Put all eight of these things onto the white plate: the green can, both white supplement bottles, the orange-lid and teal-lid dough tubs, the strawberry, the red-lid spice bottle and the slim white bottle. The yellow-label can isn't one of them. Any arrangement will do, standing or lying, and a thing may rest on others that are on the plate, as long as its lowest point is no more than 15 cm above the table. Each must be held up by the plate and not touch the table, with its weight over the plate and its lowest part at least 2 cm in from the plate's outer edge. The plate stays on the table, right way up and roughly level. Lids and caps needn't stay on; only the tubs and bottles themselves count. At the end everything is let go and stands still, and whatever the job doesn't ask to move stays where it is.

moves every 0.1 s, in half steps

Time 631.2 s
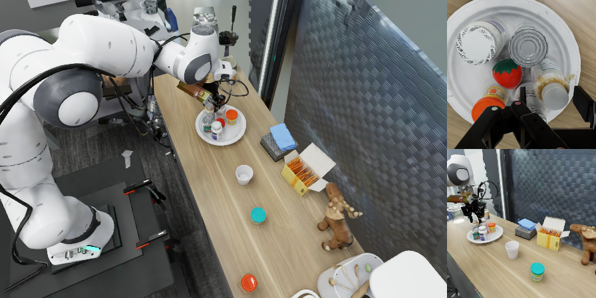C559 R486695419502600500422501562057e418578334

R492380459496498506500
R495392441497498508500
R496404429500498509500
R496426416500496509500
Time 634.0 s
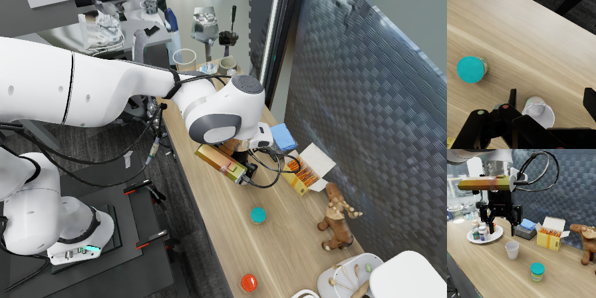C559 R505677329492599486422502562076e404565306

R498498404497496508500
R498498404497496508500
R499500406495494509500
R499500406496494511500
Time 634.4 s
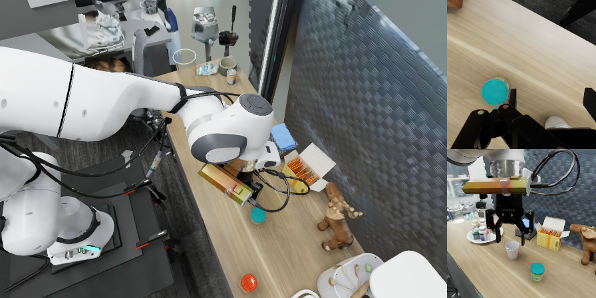C559 R507677316491598484422502562076e404565304

R500502410498494510500
R504504408498496510500
R508506406497496508500
R511508409497496508500
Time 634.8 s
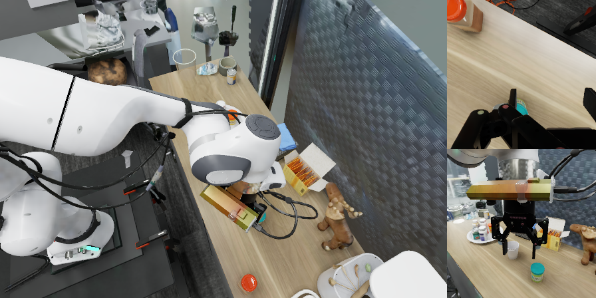C559 R508678300488598482422502562076e405566302

R516508411497496508500
R523506410497496508500
R525506411497496508500
R526508409499494507500
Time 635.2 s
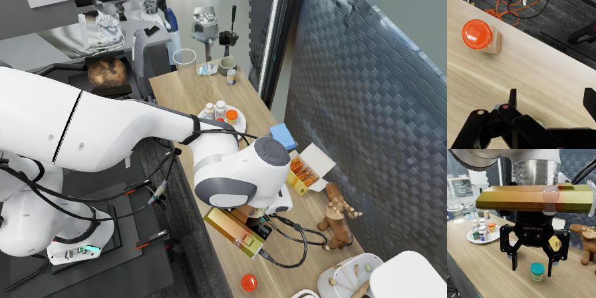C559 R510679286486597480422502562076e408566300

R527508406498494505500
R528510408498496505500
R529510414
R527512426
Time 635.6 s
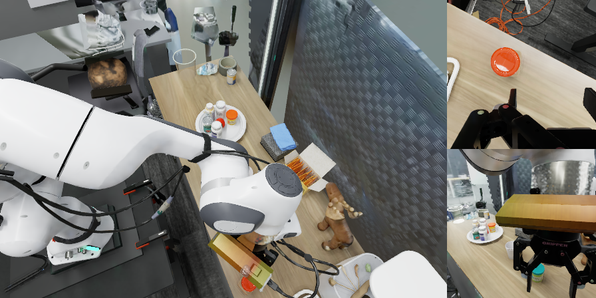C559 R512680272485597479422501562076e412568299

R526512437
R525510449
R523508459
R521504473
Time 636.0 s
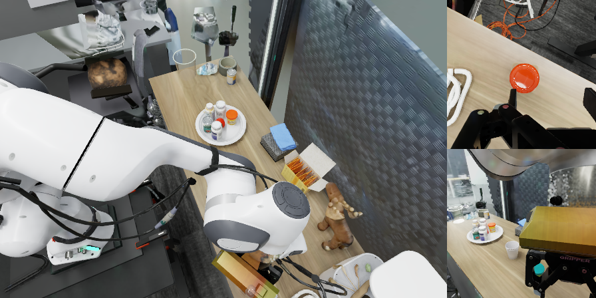C559 R513681265484596479422501562076e415569298

R519506478
R516508482
R515510480
R515512480
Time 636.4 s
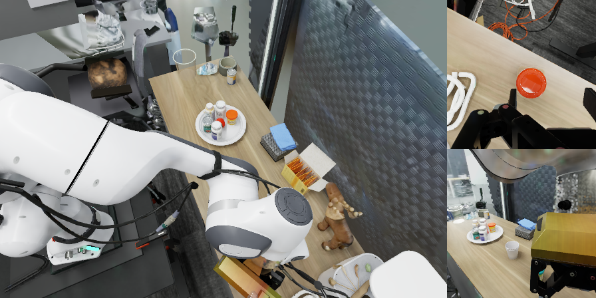C559 R514682262484596478421501562076e417570298

R515512480
R515512480
R513510485
R513506490504496500500
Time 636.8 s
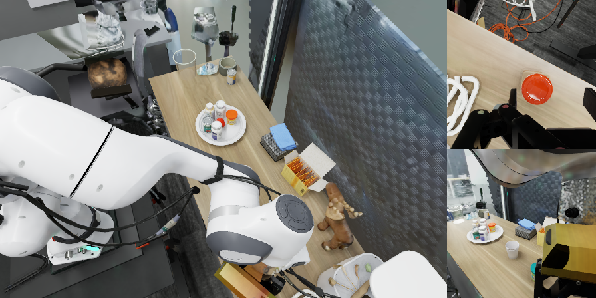C559 R514684260484596478421501562076e418570297

R511504495504496500500
R512502497
R513502499
R511502499
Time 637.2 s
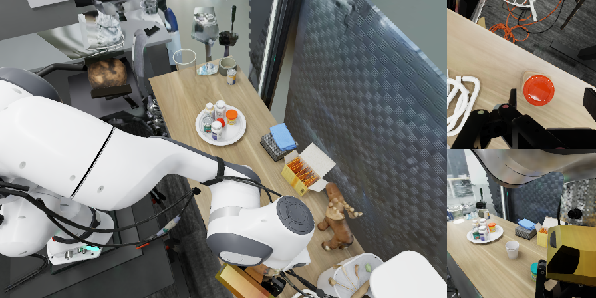C559 R515684259484596478421501561076e418570297

R509502500
R507504501
R505502502
hold
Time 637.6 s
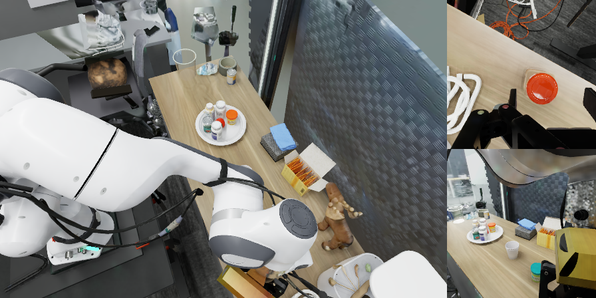C559 R516684259484597479420500560076e419571297

hold
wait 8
R501514497499508498500
R506528495499516498500
R506542493499524498500
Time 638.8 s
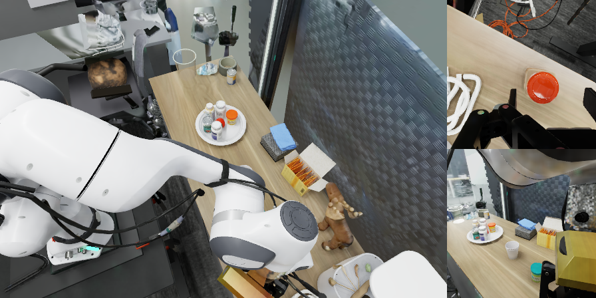C559 R516685259484597481422500563076e420571297

R507554492497528499500
R507562492497520499500
R510568493497514499500
R507570497497508499500
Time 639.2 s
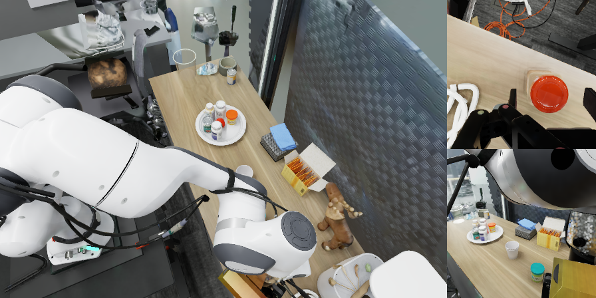C559 R517694258482597482428500569076e425574297

R502574499498506501500
R496562502498504501490
R495550503500504500490
R495532503500504500492
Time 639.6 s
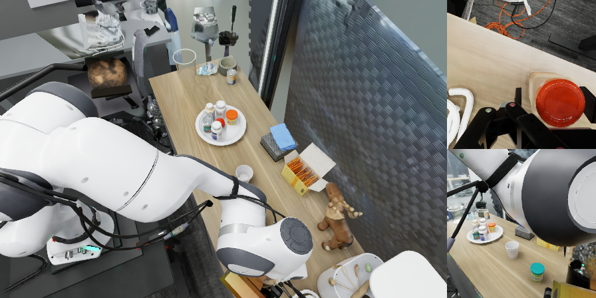C559 R517703258481596482428499570066e430577297

R495516504
R495508504
R496504506
R496504506499504498460
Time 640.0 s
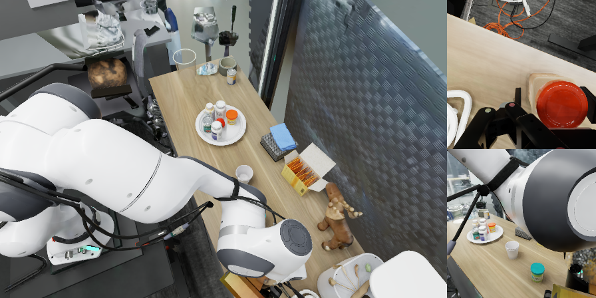C559 R517704258481596482429499570065e430578297

R496504506499504498460
R496504506499502498460
R495504504500502500460
R496502502500500500460
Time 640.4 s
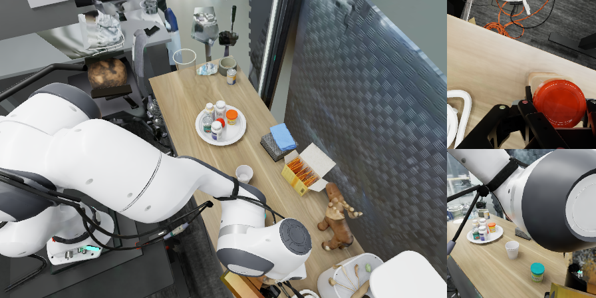C559 R517704258481597482430500571045e430577297

R496502502500500500460
R492486506501500502460
R487470510
R488454526
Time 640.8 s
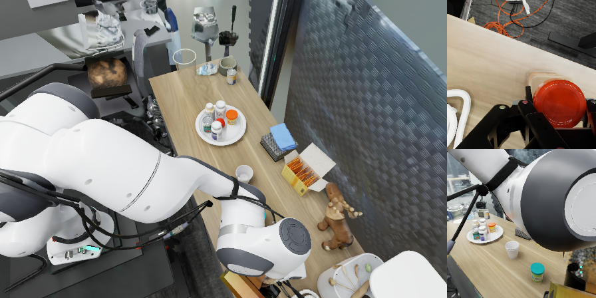C559 R517703259482597482430500571045e430577297

R486440537
R485432558
R483430574
R481436579498498505490
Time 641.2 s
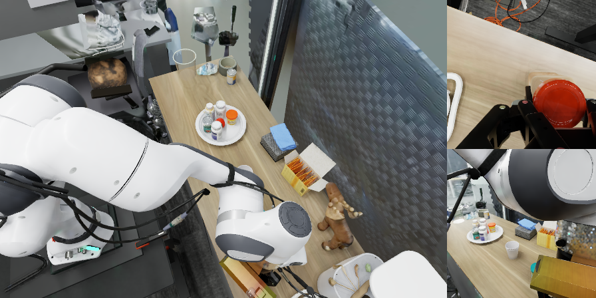C559 R517698266483597483430500571045e426575298

R480442582496496506490
R478448581495496504490
R479452578495496504490
R479454578495498504490
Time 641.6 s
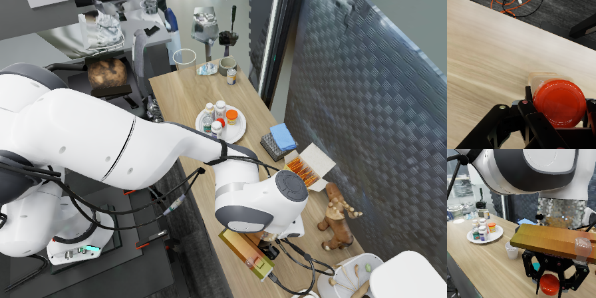C559 R517692282483597484429499570045e422572301

R479456578495498504490
R478458576494498505490
R479460578494496505490
R479460580494496505490
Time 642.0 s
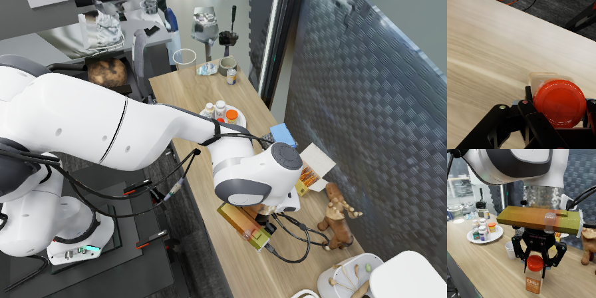C559 R516689296483597484428499570045e419571304

R480462577494496505490
R482462576494496505490
R484460576495496504490
R486460575495496504490
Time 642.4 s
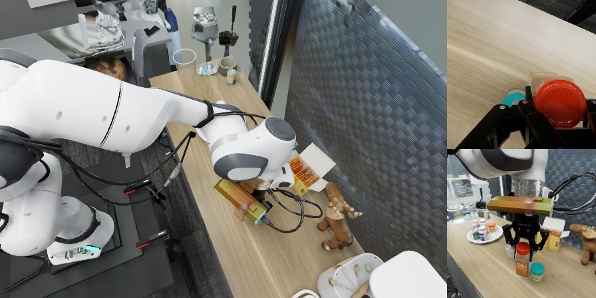C559 R514687309484597483427500568045e417570306

R489458578495498504490
R491458581495498504490
R493458580496498506490
R492458583496498506490
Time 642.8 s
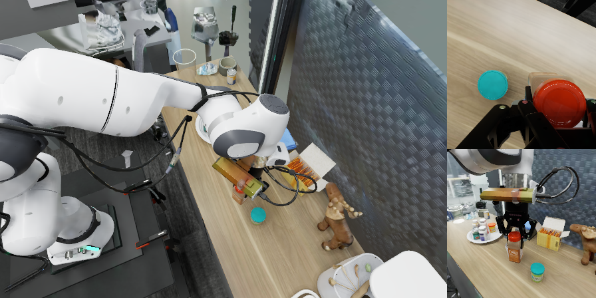C559 R512684323484597482425500567045e416570309

R495460586496498506490
R495462586496498506490
R496466588498498505490
R500468590499498507490
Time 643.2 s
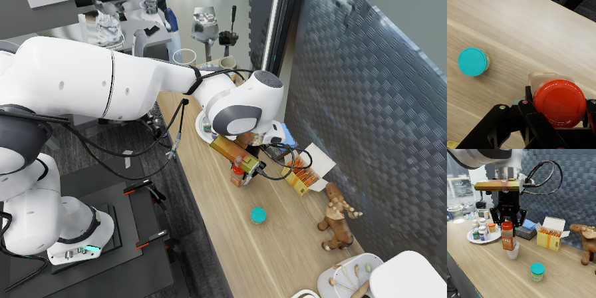C559 R511680337485597481424501565045e416570312

R501472588497500508490
R502472590497500508490
R502474591497500508490
R502474591497498508490
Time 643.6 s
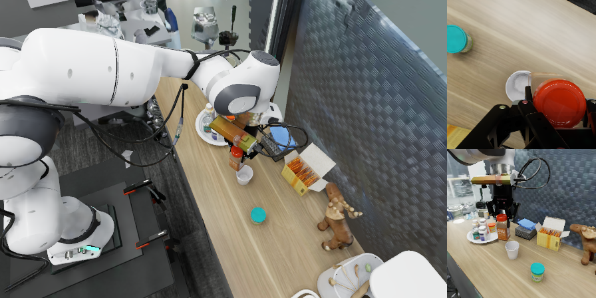C559 R510677351485597481423501564045e417571315

R502474591496498506490
R501472594496498506490
R502472591496500506490
R502472591497500508490
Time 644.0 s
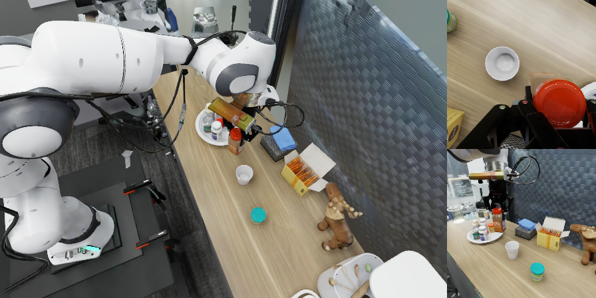C559 R509674365486597481422501563045e419573319

R503472593497500508490
R505472592496500506490
R504476595496500506490
R503480598496500506490
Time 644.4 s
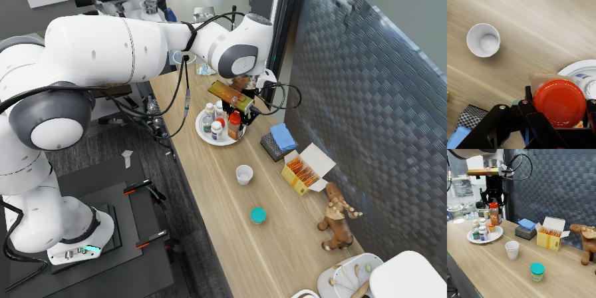C559 R509672379486597481422501562045e422577324

R503482587496500506490
R504494584496500506490
R504506584496500506490
R503524578496500506490
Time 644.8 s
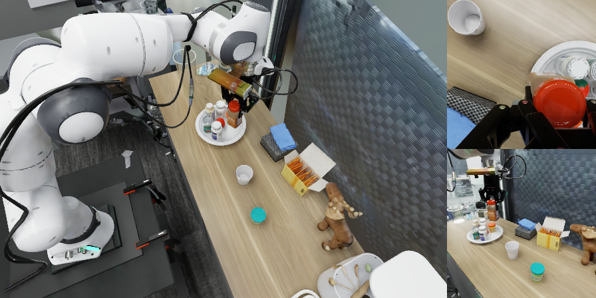C559 R509672392487597482421501562045e426581330

R502538572497500503490
R501558555
R501572541
R504566529
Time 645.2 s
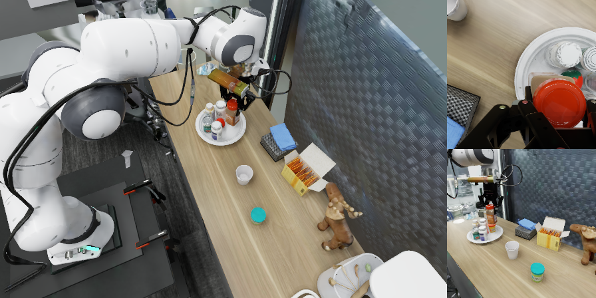C559 R507682399485597481421500562045e429586335

R505568520
R504562514
R502556510
R499548507
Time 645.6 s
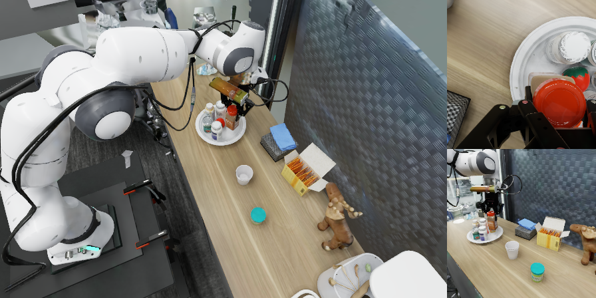C559 R507692402485597482422499562045e432590337

R499534503
R498526501
R497520499496500500490
R497518497
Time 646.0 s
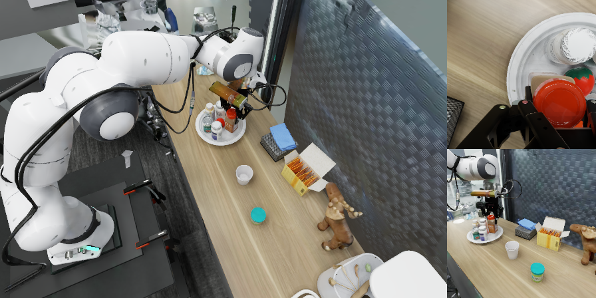C559 R507697402484597482422499562045e433591338

R497518497
R497518499
R497518499496498500490
R497518499
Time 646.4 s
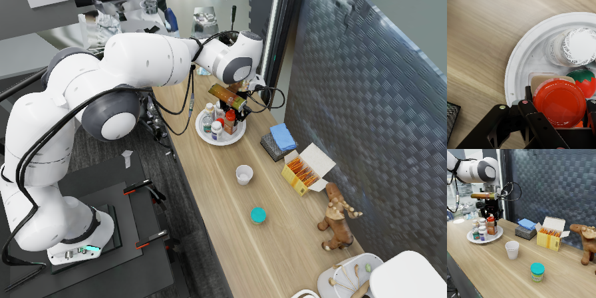C559 R506699402484597482422499562045e433592338

R499512498
R501506497
hold
hold
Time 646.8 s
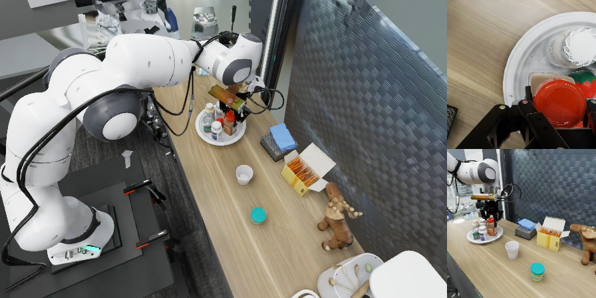C559 R505701402483597481422498562045e434592338

hold
hold
R503498497
R505498496
R505498496
